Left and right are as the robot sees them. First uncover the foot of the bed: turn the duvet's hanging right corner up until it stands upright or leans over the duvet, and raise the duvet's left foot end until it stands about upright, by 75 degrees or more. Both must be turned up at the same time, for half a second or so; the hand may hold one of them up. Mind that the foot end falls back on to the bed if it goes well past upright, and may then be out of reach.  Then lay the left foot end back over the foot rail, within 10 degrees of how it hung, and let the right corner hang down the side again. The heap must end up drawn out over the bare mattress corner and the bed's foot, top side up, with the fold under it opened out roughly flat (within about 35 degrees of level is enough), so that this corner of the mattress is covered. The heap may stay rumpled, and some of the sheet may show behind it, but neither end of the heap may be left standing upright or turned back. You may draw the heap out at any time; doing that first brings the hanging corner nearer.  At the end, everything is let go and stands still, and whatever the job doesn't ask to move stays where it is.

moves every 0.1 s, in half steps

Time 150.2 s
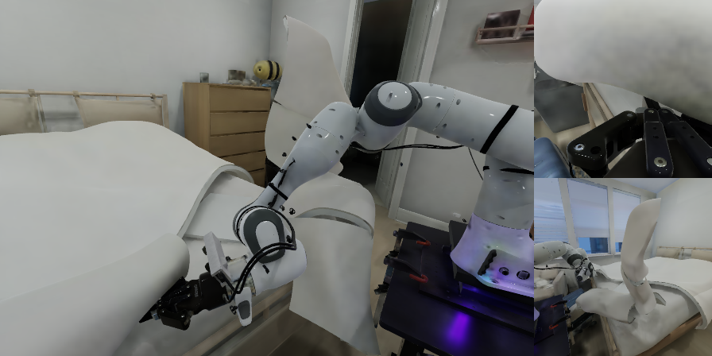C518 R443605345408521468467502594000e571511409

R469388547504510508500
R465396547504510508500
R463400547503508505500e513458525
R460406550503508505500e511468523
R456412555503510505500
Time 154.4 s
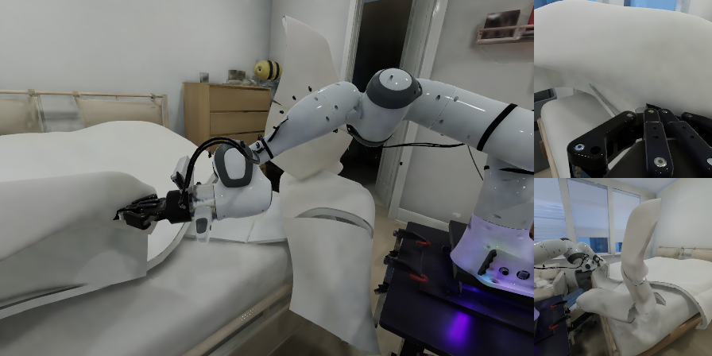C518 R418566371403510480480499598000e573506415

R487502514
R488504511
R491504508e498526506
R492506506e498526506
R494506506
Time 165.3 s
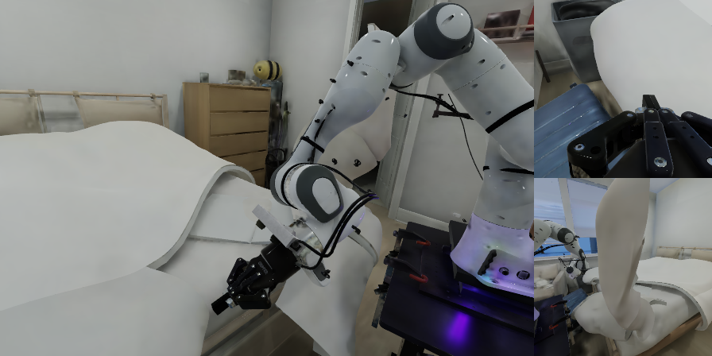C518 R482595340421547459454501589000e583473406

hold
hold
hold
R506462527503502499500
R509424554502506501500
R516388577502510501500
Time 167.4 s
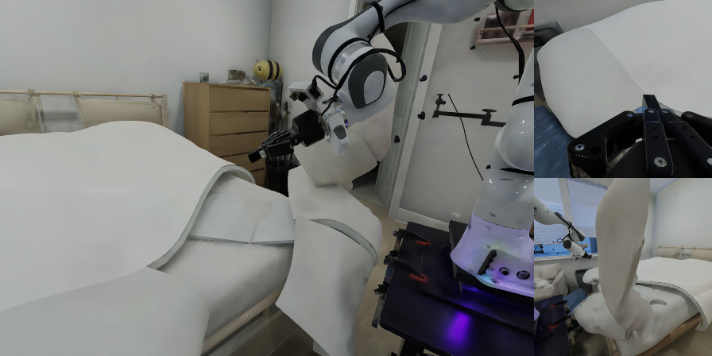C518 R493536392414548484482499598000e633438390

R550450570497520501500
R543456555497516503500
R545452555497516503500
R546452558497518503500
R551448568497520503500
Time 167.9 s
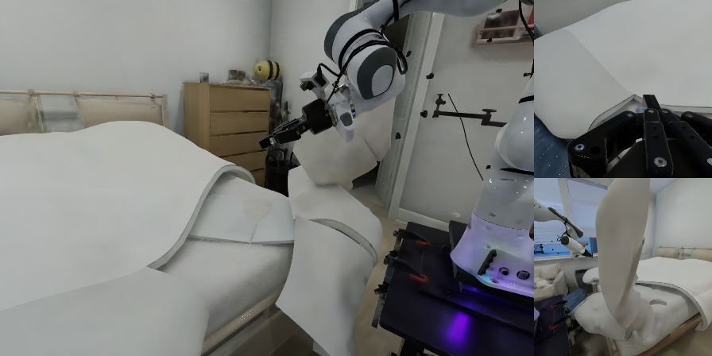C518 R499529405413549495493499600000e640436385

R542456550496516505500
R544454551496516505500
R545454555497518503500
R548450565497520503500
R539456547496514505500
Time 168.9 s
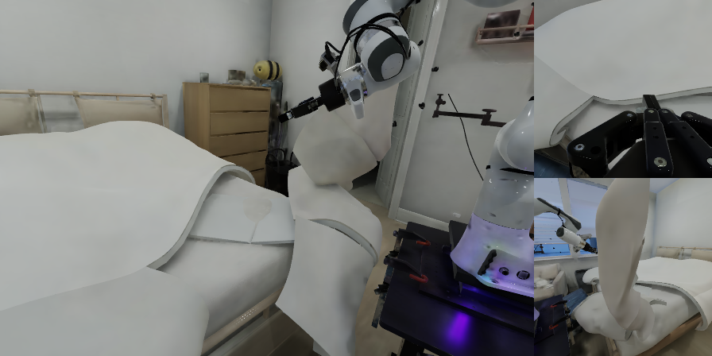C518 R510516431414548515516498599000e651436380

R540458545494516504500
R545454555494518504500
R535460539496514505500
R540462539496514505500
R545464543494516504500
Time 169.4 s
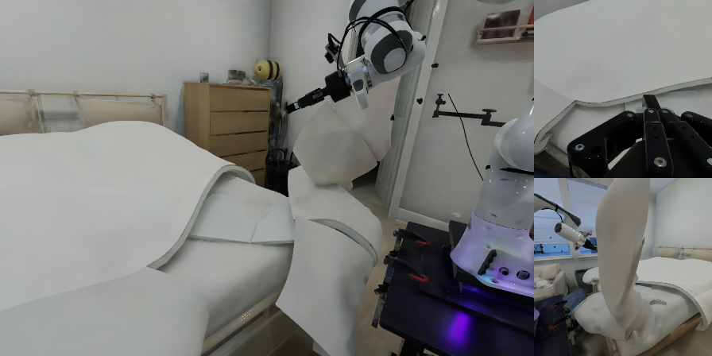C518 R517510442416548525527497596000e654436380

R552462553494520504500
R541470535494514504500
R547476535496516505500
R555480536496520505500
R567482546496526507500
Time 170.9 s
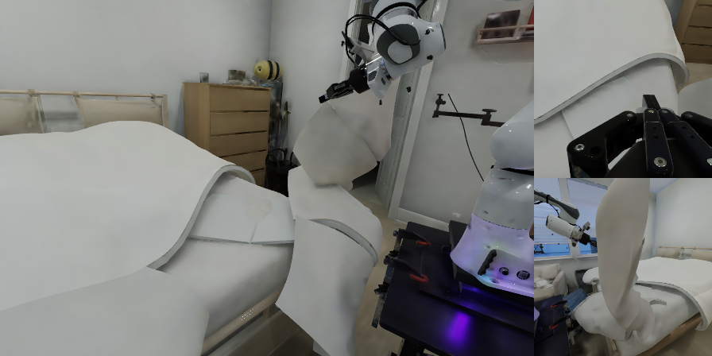C518 R546503474434547559566498575000e656439369

R559484543504524508500
R569484551504528506500
R555484538504520506500
R556484540504520506500
R559482543503524505500
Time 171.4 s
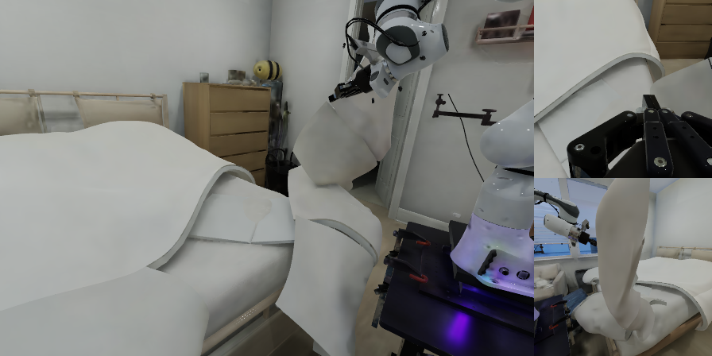C518 R557502484444545569577498564000e651440364

R569482553504528506500
R550482540504522506500
R548480544504522506500
R552476547504524506500
R561474557504528508500
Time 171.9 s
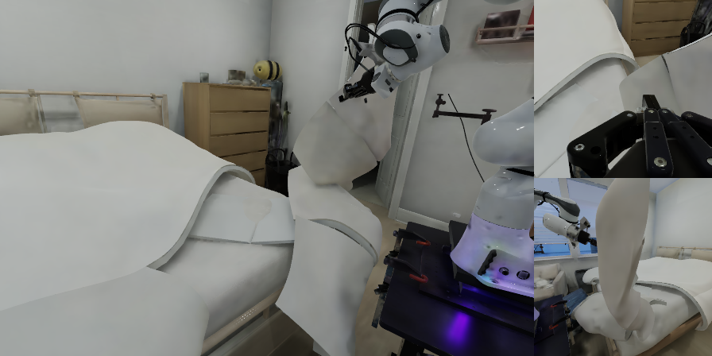C518 R569502493456545578586497551000e644442361

R546476545504522508500
R547476548504522508500
R550476551504524508500
R555476555504528508500
R544476545504522506500
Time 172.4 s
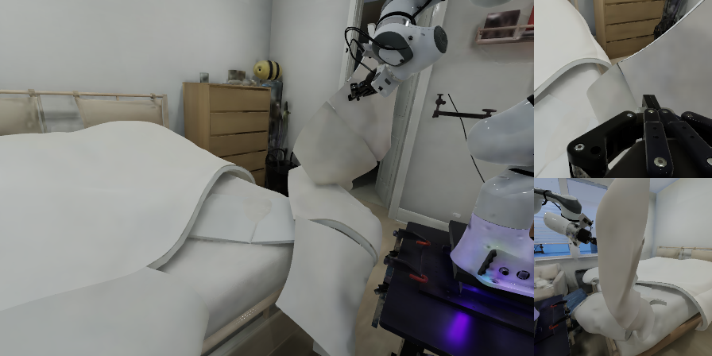C518 R580500504468544584593497537000e637442362

R538478538504520506500
R531478532504518508500
R528478531504518508500
R525478527504516508500
R520480522504514508500
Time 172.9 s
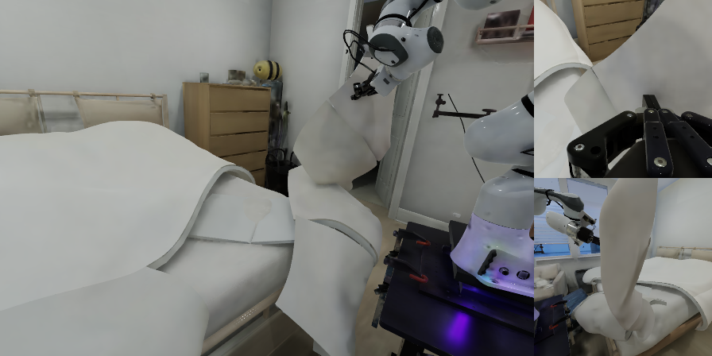C518 R587499510477543587596497527000e630443364

R515480518504512508500
R512482515504510508500
R511482512504510508500
R511482512503510510500
R511482512503510510500
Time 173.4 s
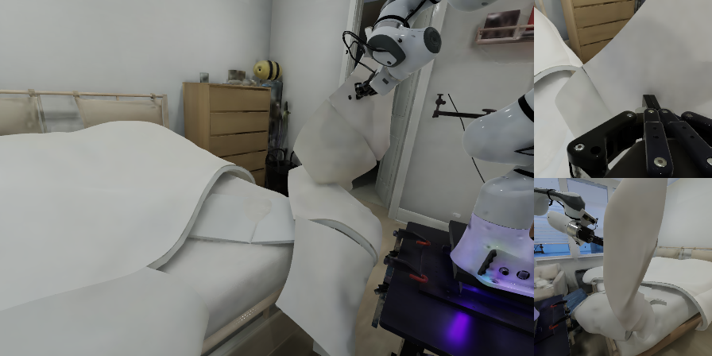C518 R590499513481543588597497522000e627443365

R508482509504508508500
R503482505504506508500
R497484501504504508500
R496484499504502508500
R496484499504502508500
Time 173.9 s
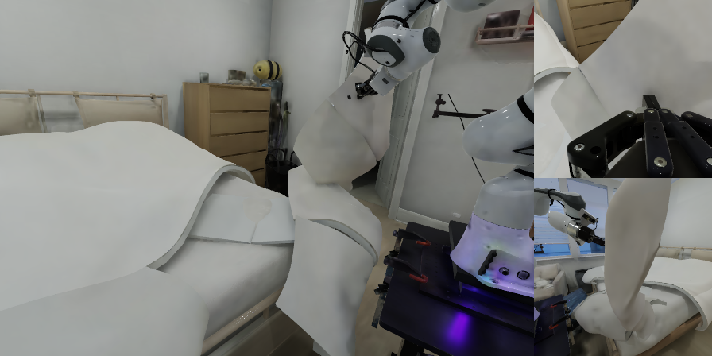C518 R591499514482543589598497521000e626444366

R496484499504502508500
R496484499504502506500
R497488501
R497492501
hold
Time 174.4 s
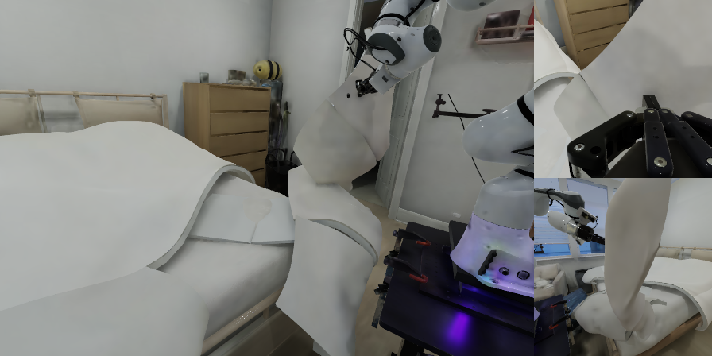C518 R591496514483541590598499519000e626444364

R497502503
R497504503
R497504503
hold
hold
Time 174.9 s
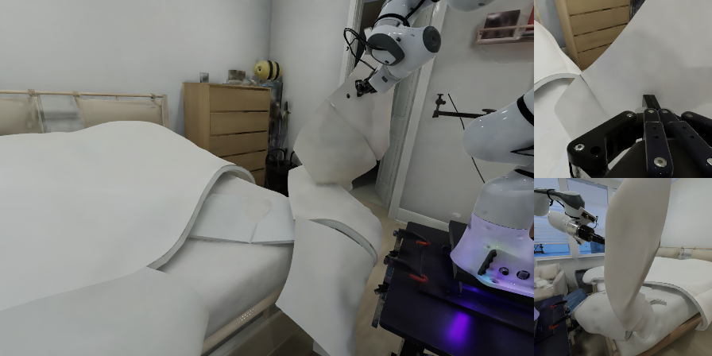C518 R590496514482540590598500519000e625445364

hold
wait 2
R507506523498504499500
R513508549498508499500
R518508572497510501500
R518506584499512502500
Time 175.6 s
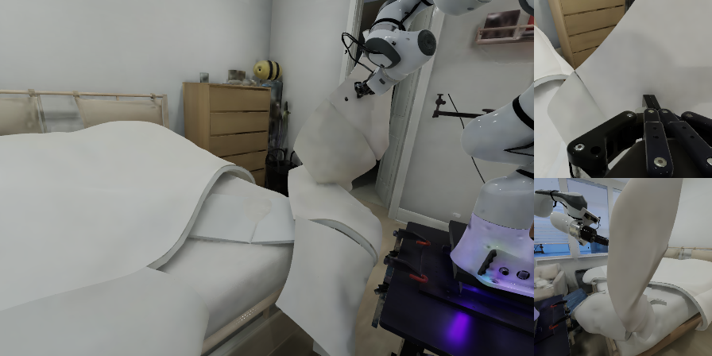C518 R592498520486540590599499516000e620445368

R516504590499512504500
R516502590499514504500
R513500587499514504500
R511498586499512502500
R511498586499510502500
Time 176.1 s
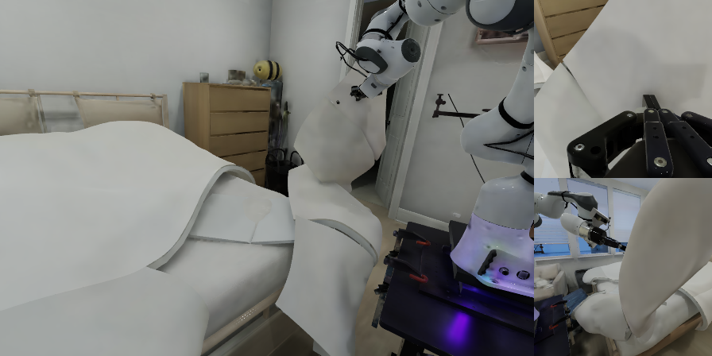C518 R597501536493541591600499508000e612446382

R512498584499510504500
R512498584499508504500
R512498582499508504500
R512498582499508504500
R512498582499508504500
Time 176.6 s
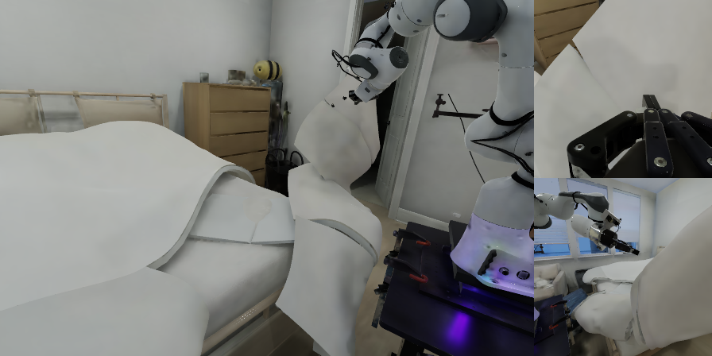C518 R601505551498542591600499503000e607448398

R512496582499508504500
R513492580499508504500
R512488576499508502500
R512482565499506502500
R509478554498506499500
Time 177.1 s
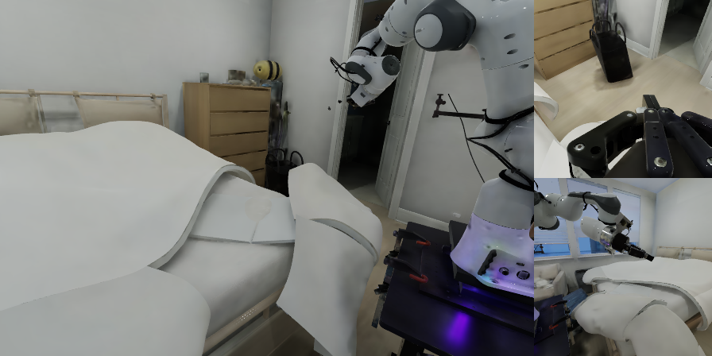C518 R604510565500543590600501499000e607451412

R506472534
R502468526
R500464519501504496500e509500518
R500466519502502494500
R502466518502504494500
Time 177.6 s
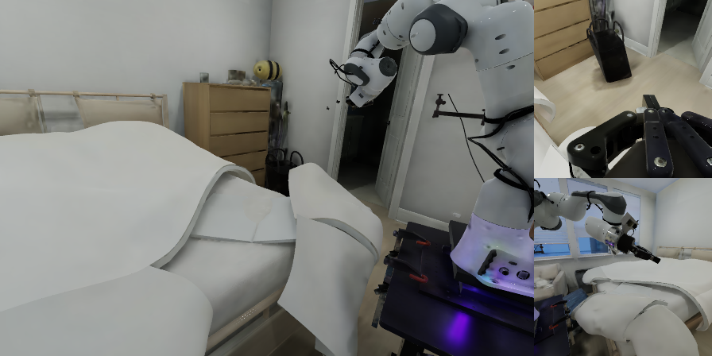C518 R605512571501544590600502498000e608453419

R504468518501504496500
R504470518501506496500
R504470518501506496500
R503468516501504496500
R501466511502504494500
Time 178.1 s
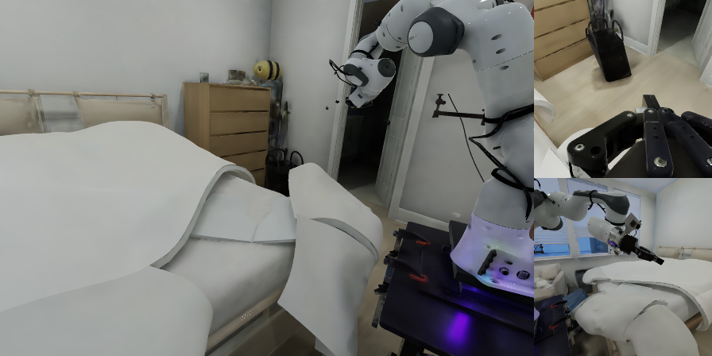C518 R606513574501545589600502497000e609454422

R502464507502504494500
R509464505502504494500
R515464505502506494500
R519464506502506494500
R517468506503506497500
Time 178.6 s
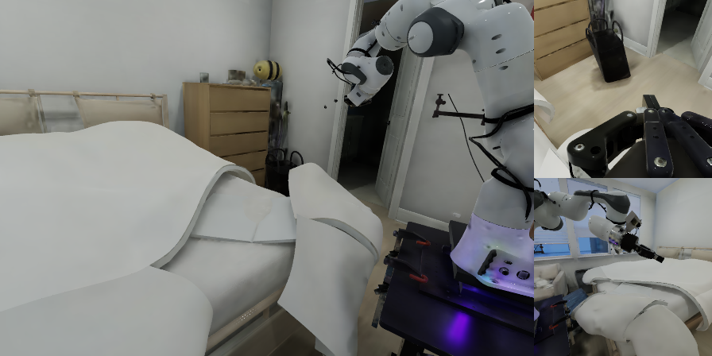C518 R604510574502544590600500497000e609454423

R515480505
R514490503
R510498501
R506500500
hold
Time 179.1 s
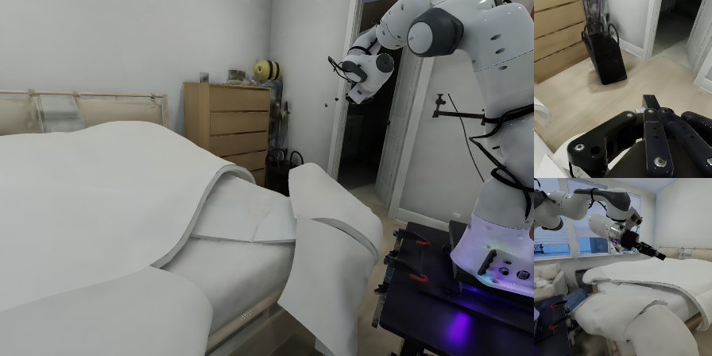C518 R607508575504544590600500495000e610454423

hold
R492502497
R489504496
R485504495
R485504495
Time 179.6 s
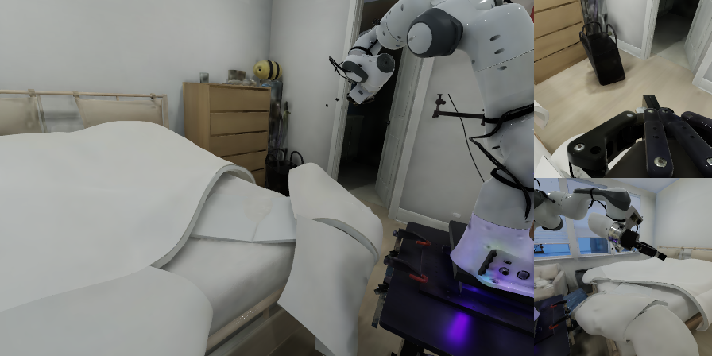C518 R608508575505544590600500494000e610454423

R485502495
R487502495
R491500497
R496500499
hold
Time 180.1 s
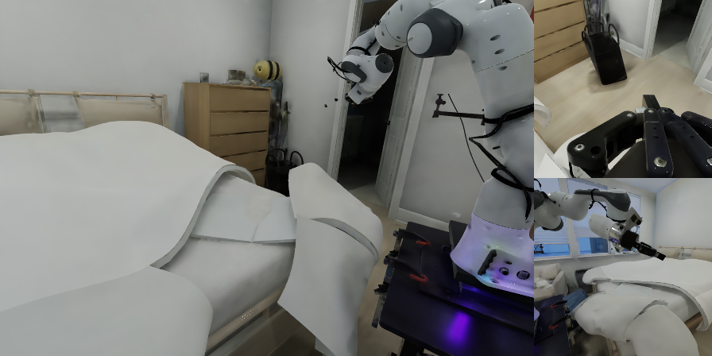C518 R606508574504544590600500495000e609454423

hold
hold
R510494472494496500518
R519490443487492500518
R517488443489492501515
R519482426485490501523
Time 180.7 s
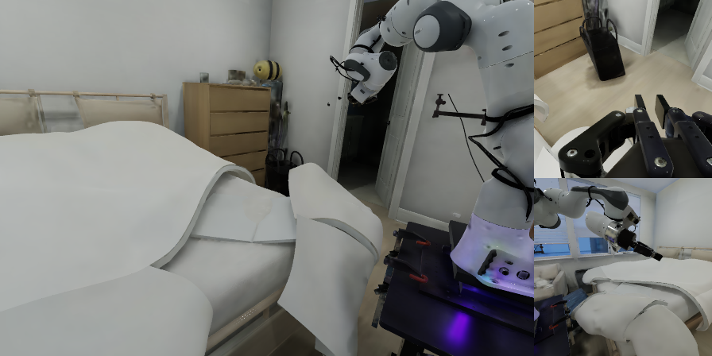C518 R609508570505546588600499495019e613451420

R521478412483486501517
R515484425485488501515
R515484418484484503523
R520484410482484502517
R514490427485486501516
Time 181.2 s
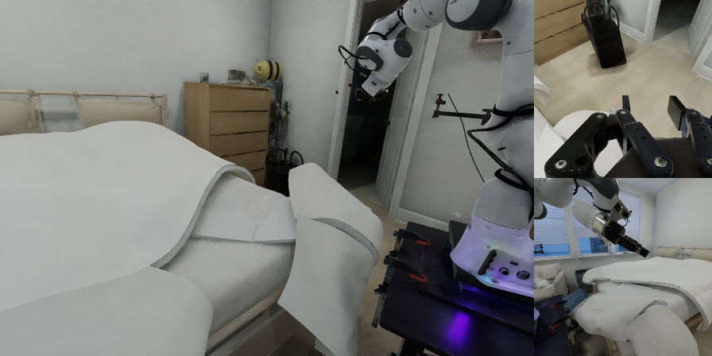C518 R614504558502553585600499498050e626443414

R511492424485484501523
R512494428485484501517
R512496428485484501515
R504500444486488504505
R502500452487488506517
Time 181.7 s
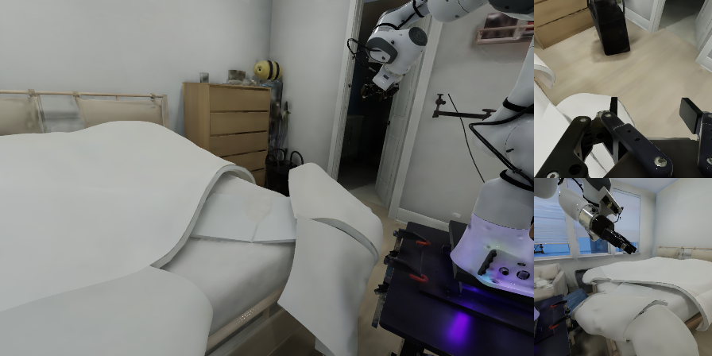C518 R617502548498559581600498503071e642438410

R502496456490490505518
R503494459491490501515
R502494463494490500506
R503492467494492500500
R506492470496492501500
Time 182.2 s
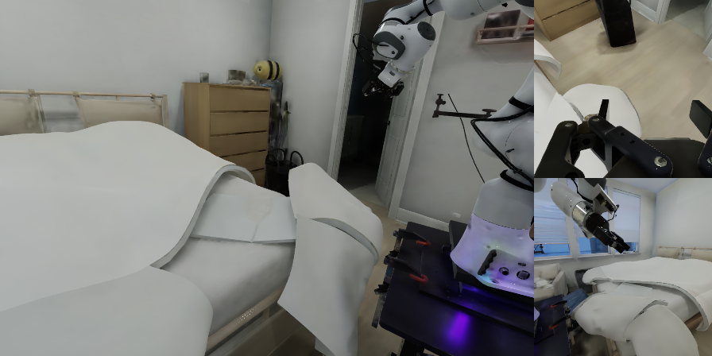C518 R618502543495563578600501506088e652438410

R507492473496494499500
R509492473496494499500
R508492477497494497500
R506492483497494497500
R504494489497494497500
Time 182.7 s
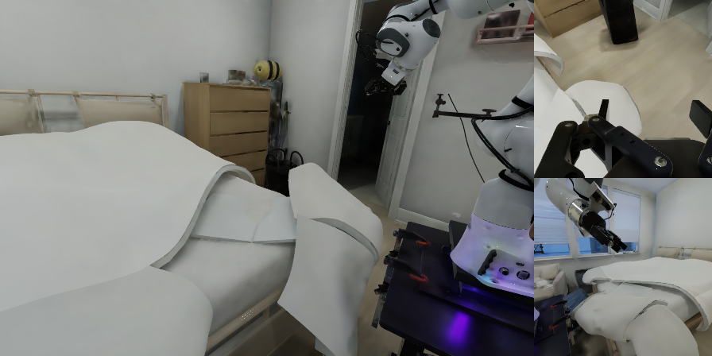C518 R618502540493564577600501508088e656438409

R503496491
R503494492
R502492494
R502490494
R501490496
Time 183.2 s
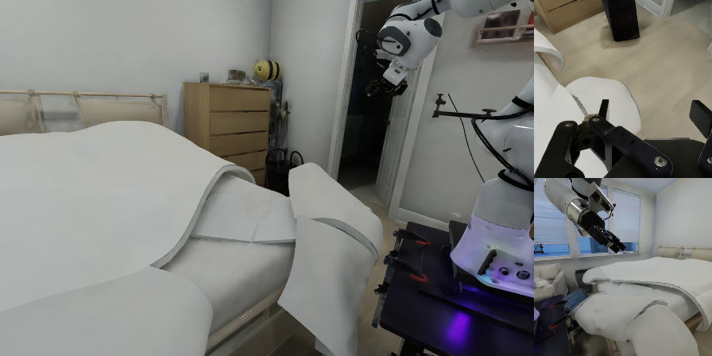C518 R619502539493565576600500509088e657438409

R501492498
hold
hold
hold
hold
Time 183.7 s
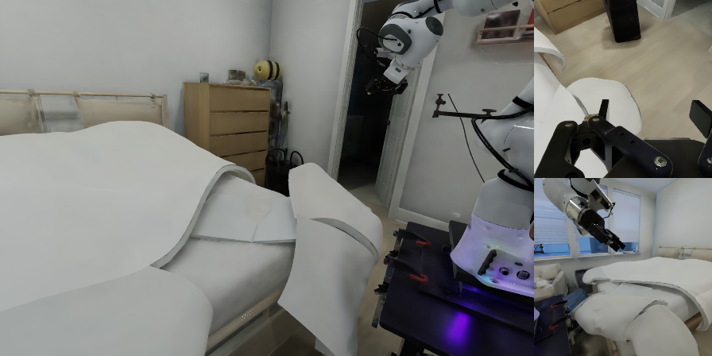C518 R619501539492564576599501510088e658438409

hold
hold
hold
hold
hold
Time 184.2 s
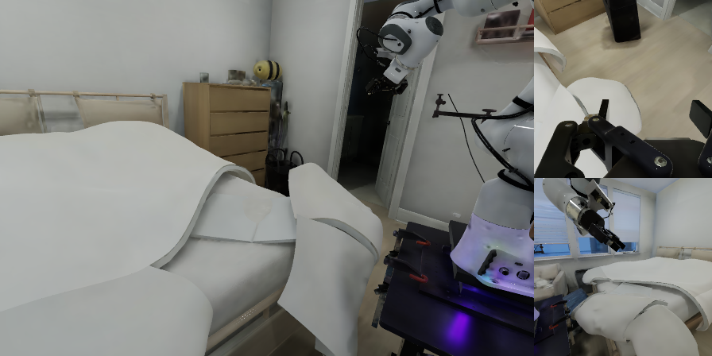C518 R619501539492564576599500510088e658438409

hold
hold
hold
hold
hold
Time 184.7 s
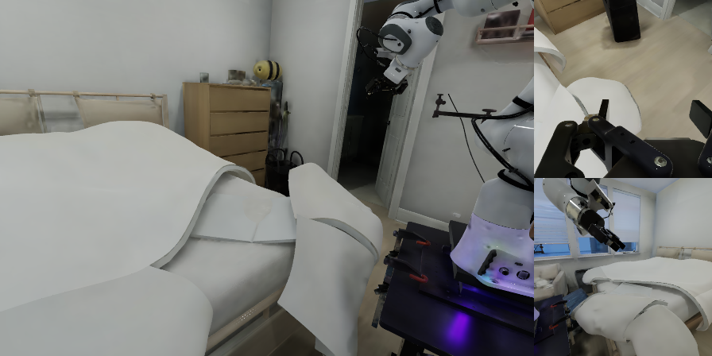C518 R619501539492564576599500510088e658438409

done
